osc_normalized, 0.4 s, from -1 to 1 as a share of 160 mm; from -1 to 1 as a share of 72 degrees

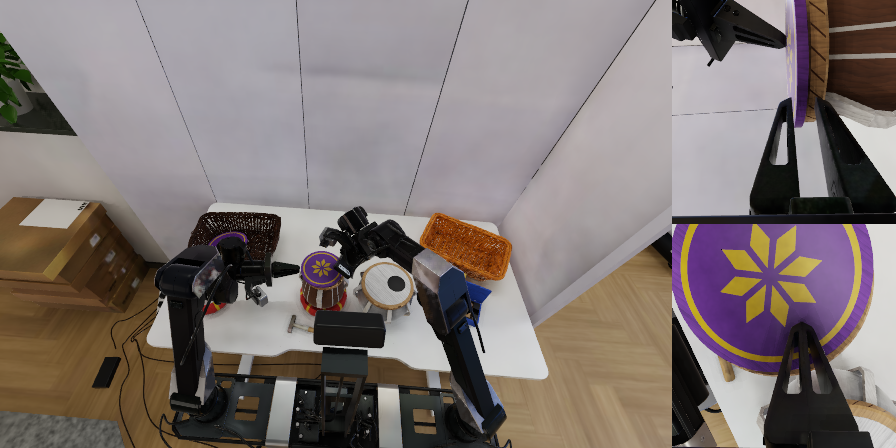R 337 20 196, 17 48 -86, 93 -37 -2, 0. L 323 142 185, 15 -98 -9, -1 8 -100, 17. Camera -130 13 928, 65 2 -76, 6 -100 2

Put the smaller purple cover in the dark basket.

[0.002, -0.002, 0.005, 0.000, 0.000, 0.000, 1.00, 0.003, 0.004, -0.006, 0.000, 0.001, -0.005, 1.00]
